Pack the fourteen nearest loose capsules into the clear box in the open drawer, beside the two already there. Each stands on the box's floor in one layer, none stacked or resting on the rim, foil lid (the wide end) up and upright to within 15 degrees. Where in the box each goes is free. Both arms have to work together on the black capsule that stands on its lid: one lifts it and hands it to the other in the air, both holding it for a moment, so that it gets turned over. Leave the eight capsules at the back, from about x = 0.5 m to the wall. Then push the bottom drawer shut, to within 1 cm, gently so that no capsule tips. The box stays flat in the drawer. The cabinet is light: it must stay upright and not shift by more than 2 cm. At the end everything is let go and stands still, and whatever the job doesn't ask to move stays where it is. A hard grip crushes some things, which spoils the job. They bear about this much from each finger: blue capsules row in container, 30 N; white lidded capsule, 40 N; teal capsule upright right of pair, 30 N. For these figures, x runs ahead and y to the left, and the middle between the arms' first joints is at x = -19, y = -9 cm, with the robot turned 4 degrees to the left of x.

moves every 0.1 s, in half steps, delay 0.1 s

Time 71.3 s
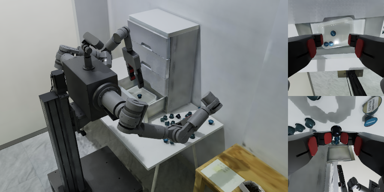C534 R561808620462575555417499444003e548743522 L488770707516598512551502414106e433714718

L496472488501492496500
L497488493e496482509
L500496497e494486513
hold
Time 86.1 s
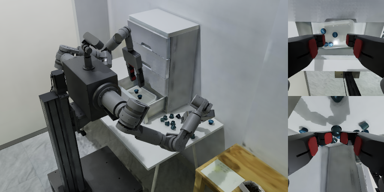C534 R585808631495575566400499493003e543751514 L489770709516598513555502416103e432713719

L491474489501500496506e488464528
L493488495
L497496500
hold
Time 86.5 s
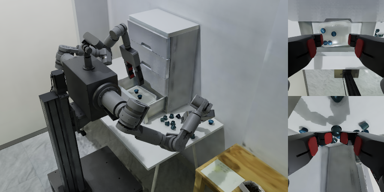C534 R585808631495575566400499493003e543751514 L487767706518598513554501416106e432709720

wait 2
R496494499502502504508 L505500493498500499500
R493486500501506508500 L506502487497502498500
R479476495504520530500 L515504472489502495500
R467470491506532546500 L522504459483504493500e486506520
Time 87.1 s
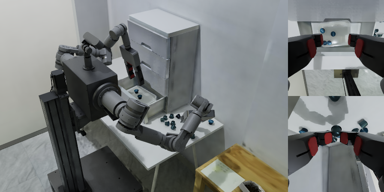C534 R583805631492573568401489500003e543751513 L489767704520598509554497416106e431710721

R452468488507542566500 L532506442476506488500e482514522
R441472483506550581500 L537508431472506488500
R438472483505550587500 L541510421470506486500
R437474482502548590500 L544510421469508485500
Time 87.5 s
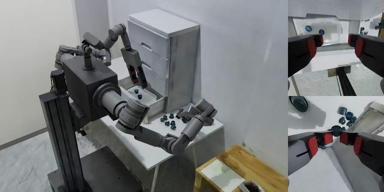C534 R572798628480562576426440530003e540755510 L496769690528595490549477416106e428716723

R436470484498544592500 L542510420467508484500
R437472485494542594500 L542510420467506484500
R437472485490536596500 L541504419468506487500
R438472483489532595500 L540498420468508487500
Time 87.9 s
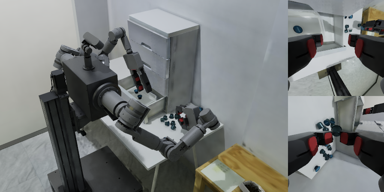C534 R559792625467546582493412547003e536759506 L505770673537587467541453422106e425728722

R438470483485528597500 L538492419469508485500
R437470482484524599500 L535488419469506485500
R438470483479520598500 L533484418470506486500
R436472484477516599500 L533480418470508486500
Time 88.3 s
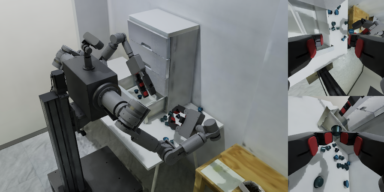C534 R546786621456529585559439552003e532762504 L513769657544573447531433433106e421739718

R439474493478510590500 L532486424475506490500
R440480502479506581500 L530496433479504492500
R447488519485502553500 L527504448485504494500
R454496534491502530500 L521508461491502496500
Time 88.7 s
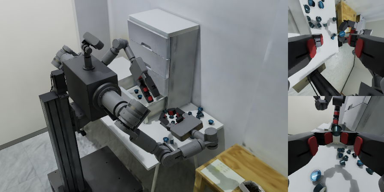C534 R534782621448515584584489553003e529765503 L519767643545561435524421443106e420746713

R470500532496500512500 L512508476e493504507
R483502524 L508506489e493496517
R492502511 L503506495
R498502503
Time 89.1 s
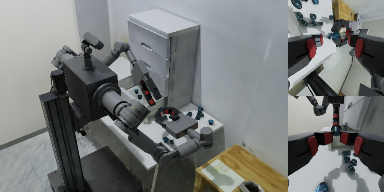C534 R529782626448513584584494553003e526767505 L521767638546558433522420445106e419748713

hold
hold
R500500500500500500505 L502502497
L507506493
L518516481
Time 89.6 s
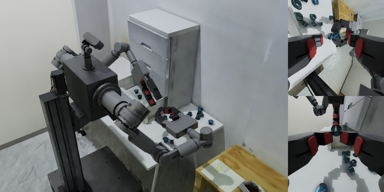C534 R529782626448513584584494553003e526767505 L522768639546559434523420445106e419748712

L525524471
L527528465e506498495
L529528466e504496501
L524524473
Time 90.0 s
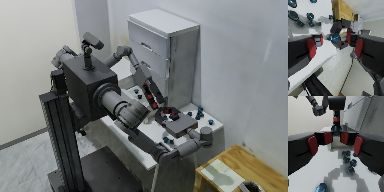C534 R529782626448513584584494553003e526767505 L527774631546559433522420445106e421748710

L518522478
L512516486500500500495
L506508487500500500495
L503504495500500500489e497490518
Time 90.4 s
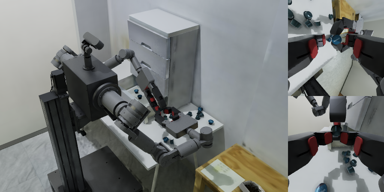C534 R529782626448513584584494553003e526767505 L530777629546559434523420445098e421748709

L502502497500500500489e495488524
L502500501501500498489
L502500501500500500489
L501502498500500500489
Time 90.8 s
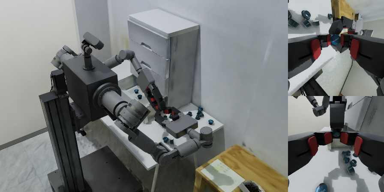C534 R529782626448513584584494553003e526767505 L530777628546559433522420445077e421747711

L503502495500500500489
L502504494500500500489e499492512
L503504495500500500489e498490513
L504504498500500500489
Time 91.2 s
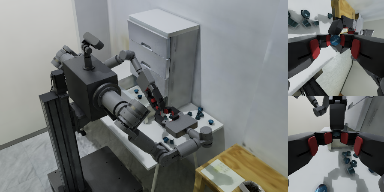C534 R529781627447513584584493554003e526767505 L531778626546559433523420445022e421747712

R501500498 L500502500500500500494
R503500495500500500540 L500500500500500500495
R506498492500500500540 L500500500500500500495
R506500492500500500540
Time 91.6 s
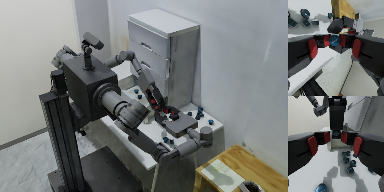C534 R530782626448513584584493553047e526767505 L531778626546559433523420445004e421746713

R506498492500500500540 Le499492512
R504498491500500500540 L494494508e496490519
R504498491502500501525 L491486516500500500505
R516498474497500493509 L477472535
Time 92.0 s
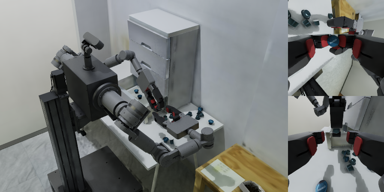C534 R531782624448513584584494553105e528766503 L530777628546559433522420445003e420744716

R527500458494500488500 L465458549
R530506455487496474500 L456464572507494507500
R526512460482494463500 L449472586514490515500
R523516465479492458500 L444488603520482524500
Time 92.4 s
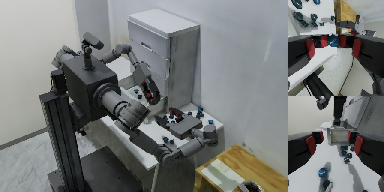C534 R536782616449528581581484556106e532762500 L521770642545564438529424442003e418738723

R520522468475490455500 L443504612525476530500
R521522471475488453500 L445514615530472531500
R521522471474486454500 L446518614531472532500
R522522469472482456500 L450536612532472535500
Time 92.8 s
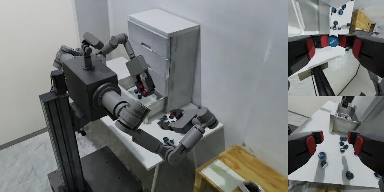C534 R540787610457558569568471567106e539755500 L510772665538584460555445437003e421724729

R522520469472480456500 L454548610531470536500
R522520472471480458500 L455560605531470536500e540470467
R522520472470478459500 L458566600532472535500e545486454
R520520472469476461500 L462572591530474531500
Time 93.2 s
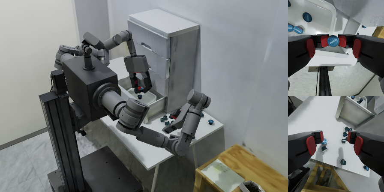C534 R545792603470582548547469582106e548745508 L500784688519597488579477443003e427715726

R521520471468476462500 L467572584528474527500
R521520471467474467500 L479572561519482518500e521528463
R518520471466472468500 L491570537512490511500e512548466
R519520474465474470500e496468593 L497552515507496505500
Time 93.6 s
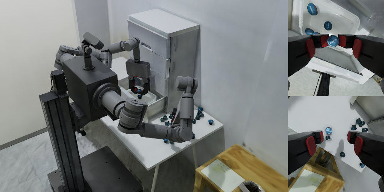C534 R549796597485596523524481595106e552735522 L495799701505600504588497453003e432717719

R519524474466474471500e484478592 L500534507
R514532480473478479500 L500516503
R509538487480484486500 L502504501
R505532493490492493500 Le503512490
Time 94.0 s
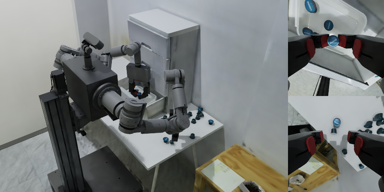C534 R552802592500600501508499600106e550732535 L495803701505600505588498453003e432722717

R501524498 Le504514488
R498512499e489516505
R498504499e493512507
hold
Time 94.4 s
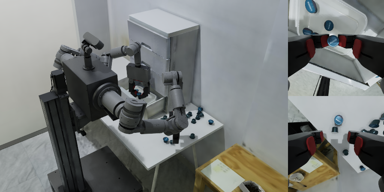C534 R552806592500600501507499600106e548734537 L495803701505600505588498453003e432723716

hold
hold
hold
hold
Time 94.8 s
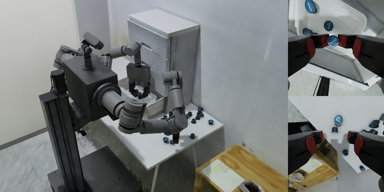C534 R552806592500600500506499600106e548734537 L495803702505600506588498453003e432723716

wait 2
R498504499500502500500 L503504500500498500507
R497510498 L504508501
R494522498500506500500 L507518500502498497500
R491530499500508500500 L510528500503496495500
R490536497500506500500 L509534501
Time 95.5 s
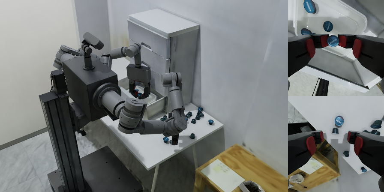C534 R550810592500600500509500600106e547737536 L496806701507600507589497455003e432725715

R492538497500504500500e481534496 L509534501
R497536498e482530497 L506530502
R497532500 L503526502e494524491
R501522498500500500495 L502518501e496522492
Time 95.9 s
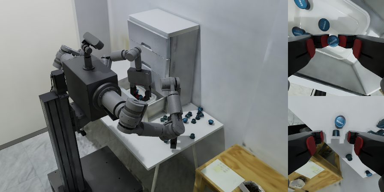C534 R549817591500600500512500599106e544742535 L498813702508599507589496455003e431729714

R500516500500500500495 L500512500
R500510500500502500495 L503504510503502495500
R500506500500500500495 L507498522507506493500
R502502501500500500495 L506498529510508490500
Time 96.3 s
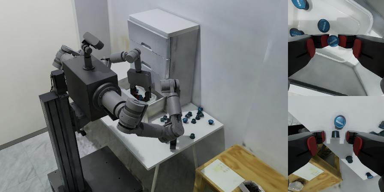C534 R549819592500600500511500599088e543744534 L499813703511599509588495453003e429732715

R500500500500500500495e491506509 L507498539513510489500
R501500498500500500495e491508509 L507500542514510488500
R500500500500500500495 L509498543514512488500e472540505
R500500500500500500495 L505498541511510491500e478540497
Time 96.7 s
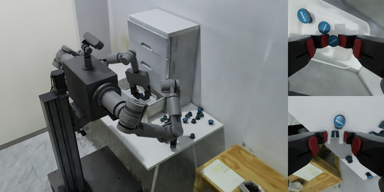C534 R550819592500600501511499599086e543745534 L500813712520597517584493446003e424736718

R500500500500500500495 L503500534510508493500
R500500500500500500495 L504500522507506497500
R500502500500500500495 L503500517
R500504500500500500495 L508500499e507510480
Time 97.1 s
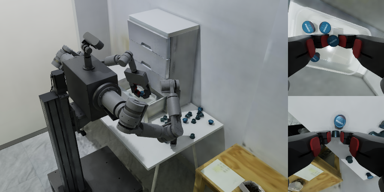C534 R550819592501600501511499599072e543745534 L501813717523595521581493442003e422741718

R500504500500500500495 L514500483500502500500e515514469
R500506500500500500495 L521500473500504500500
R500506500500500500495 L523500467
R500504500500500500495 L513498478500502500514
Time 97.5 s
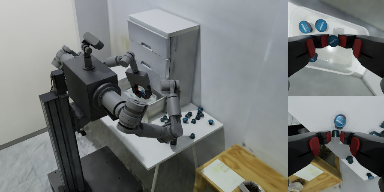C534 R550820591500600501512499599033e542745534 L504813713523595521580494440003e424741714

R500504500500500500495 L505492486502502501506
R500504500500500500495 L500494493502502501504
R500504500500500500495 L500498497500500500495e501508488
R500502500500500500495 L500500500500500500520e500512490
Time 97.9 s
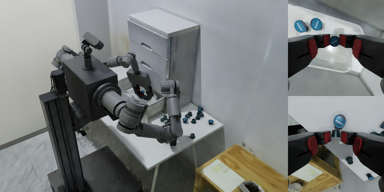C534 R549821592500600501511499599020e542746534 L505812712523595521580495440008e426740712

R500502500500500500495e493506507 L500500500500500500519
R500494500500500500496e493504510 L500498500500500500510
R500488500 L498498499500500500516
R500474500 L498496499500500500518
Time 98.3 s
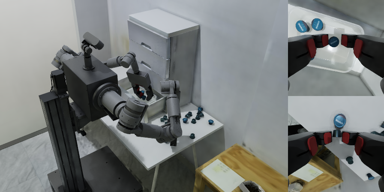C534 R550821592500600501512499599014e542746535 L505812711523595521579495439034e426741711

R500460500500500500507 L498494499500500500516
R500454500 L495482497500500500505
R500454500 L492472494500500500510
R500468500 L490452490500500500506
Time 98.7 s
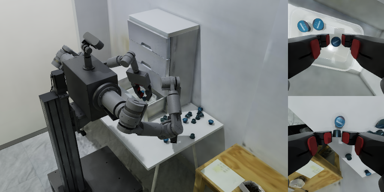C534 R550812591500600500511500599014e543743537 L504809711522595521579495439059e427739711

R500480500 L486438488
R500490500 L482420484500500500507
L477408481500500500512
L471400489500512503505
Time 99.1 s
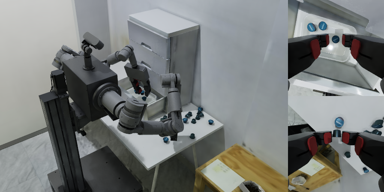C534 R550809591500600500511500599014e544741539 L500793707522595521580495440037e431731711

L465398497500524507523e512412538
Re508492496 L457404502500532510526e501404554
Re508490496 L450414504499536512540
L457436502500534510523
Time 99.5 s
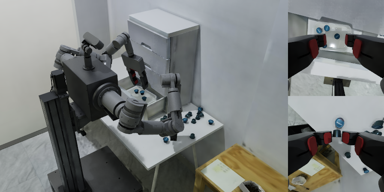C534 R549809591500600500511500599014e544740539 L492774706520597516565499424094e433717716

L466452503501528508513
L480474501501516506506e486456530
L490486500499506502500e484464530
L496496499
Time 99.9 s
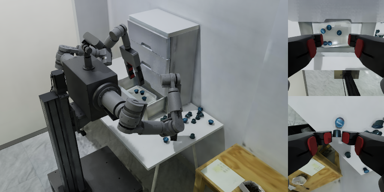C534 R549809591500600500511500599014e544740538 L488767706519597513554501416106e432709720

hold
hold
hold
R498492503502494501500 L507500490498502499500
R497484508502488501500 L512502479494502498500
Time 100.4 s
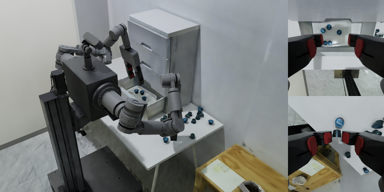C534 R549809591500600500510500599014e545739538 L488767706519597513554501416106e431708722

R491468520510462503500 L525504454487504494500
R485454531520438502500 L536508435483506490500
R480448542527414500500 L547510413478508489500e501518496
R474448550531400498500 L553512401474508489500e500526493
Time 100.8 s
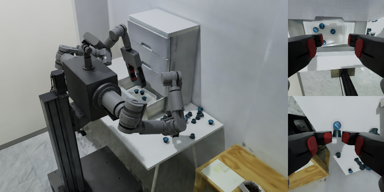C534 R546800597496599512468487594014e548737535 L495768694525597501551488415106e431712721

R472448554536398491500 L554510396472508488500
R475450553538400488500 L553510398472508488500
R475450553539400479500 L553502398475508487500
R473448552542402476500e496520482 L551494397475508487500
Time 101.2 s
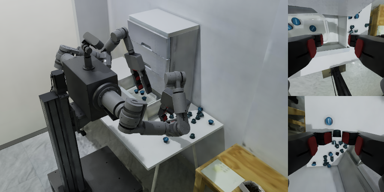C534 R541789609488594533412475541014e550737528 L506771673532593481544467416106e432718718

R473448552544406470500e490528486 L550484395476508488500
R475450553546408466500 L547476396476506488500
R473458555544416465500 L546478398478506489500
R475466553543426464500 L544484404480506491500e505510486
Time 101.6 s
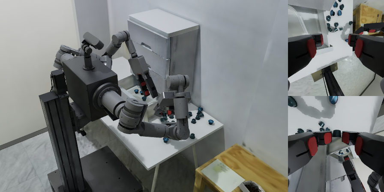C534 R536779620480584551405496470014e548741524 L516767651539585464536450421106e433723713

R477494550531450473500 L537498423486504492500e501506496
R478518548519470484500e474536509 L530508440489504495500
R484526533507486493500e477528515 L520514465
R488524521 L513514482
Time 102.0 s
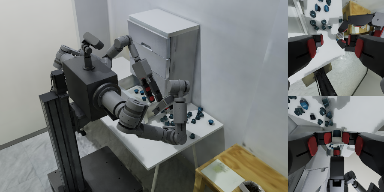C534 R531781629476578558417516446014e545747523 L523768639541580456532442425106e434726711

R496512509 L505508493e497492510
R502504501 Le497488515
hold
hold
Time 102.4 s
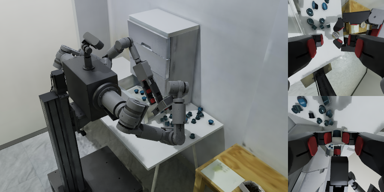C534 R531782630477578558417515447014e544748524 L523768636541580455531442425106e434726711

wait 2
L504504498
L509510494
L519524487
L527534482e502498497
L528538478500500500495e502498497
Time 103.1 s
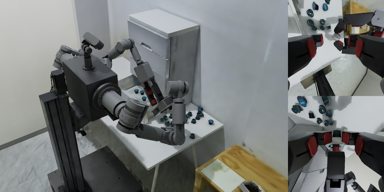C534 R531782630477578558417515447014e544748524 L526772635541580456532442425106e434726710

L528540478500500500495
L521534481500500500493
L514530483500500500493
L511520488500500500493
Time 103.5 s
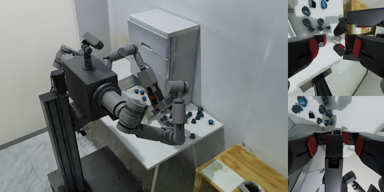C534 R531782630477578558417515447014e544748524 L531780631541580456532442425096e435727708

L507512493500500500493
L503506495500500500493
L502504497500500500493
L501504498500500500493e500494507
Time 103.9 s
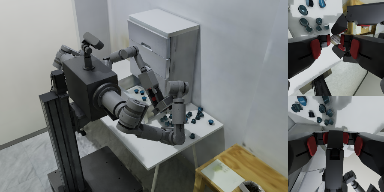C534 R531782631477577559417516446012e544748524 L532782630541580456532442425075e435728707

L502502501500500500493e499492509
L501502498500500500493
L502504497500500500493
L502504497500500500493
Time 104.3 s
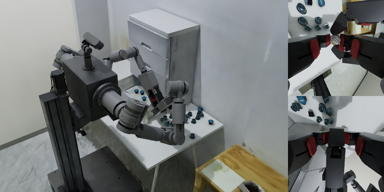C534 R530781632476577559417516446008e544748524 L532782628541579455531441425025e435727707

L504504498500500500494
L503502500500500500493
L500500500500500500495
hold
